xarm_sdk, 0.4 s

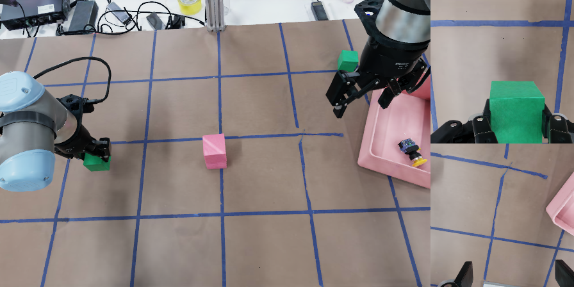R 445 -275 326, -16 -2 -99, 19 -98 -2, 87. L 451 331 116, -1 0 -100, 3 -100 0, 48. Camera 175 -21 794, 41 4 -91, -2 -100 -5
right.set_servo_cartesian([444.9, -274.8, 326.1, -179.1, 9.3, 11.3])
right.set_gripper_position(843)
left.set_servo_cartesian([451.4, 331.5, 116.3, -180.0, 0.6, 1.7])
left.set_gripper_position(462)

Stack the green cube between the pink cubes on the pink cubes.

right.set_gripper_position(850)
left.set_servo_cartesian([494.7, 166.2, 149.5, -180.0, 0.5, 2.3])
left.set_gripper_position(76)
